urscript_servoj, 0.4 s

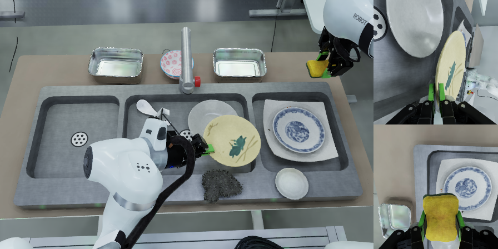R joints -9 -9 8 -117 2 109 85, 515 -406 233, 0 0 -100, -100 -7 0, 44. L joints 31 -46 -84 -146 -132 132 18, 328 -81 112, 30 -79 -53, 21 -49 85, 5. Camera -4 4 878, 48 -3 -88, -4 -100 2
servoj([-0.1501, -0.1486, 0.1416, -2.0406, 0.0300, 1.8989, 1.4889]) # right
rq_move(116) # right
servoj([0.5452, -0.7998, -1.4679, -2.5426, -2.3006, 2.3080, 0.3124]) # left
rq_move(239) # left

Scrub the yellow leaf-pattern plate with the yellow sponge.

rq_move(240) # right
servoj([0.6713, -0.8220, -1.6208, -2.3502, -2.2662, 2.3946, 0.1962]) # left
rq_move(255) # left
